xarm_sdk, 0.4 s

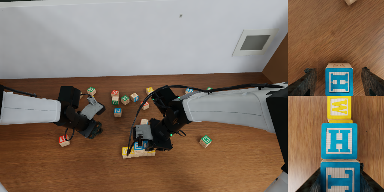R 261 -29 61, -1 48 -87, 100 3 1, 30. L 372 183 23, 37 -29 -88, -60 -80 1, 59. Camera -6 4 569, 71 -5 -70, -6 -100 1
right.set_servo_cartesian([261.5, -29.1, 60.7, 179.5, -29.0, 91.8])
right.set_gripper_position(249)
left.set_servo_cartesian([371.8, 182.6, 22.8, 179.2, -27.9, -36.4])
left.set_gripper_position(500)

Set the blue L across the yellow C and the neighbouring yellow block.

right.set_servo_cartesian([263.1, -30.3, 58.9, 179.7, -28.2, 91.3])
right.set_gripper_position(160)
left.set_servo_cartesian([371.8, 182.6, 22.8, 179.3, -27.9, -36.6])
left.set_gripper_position(495)
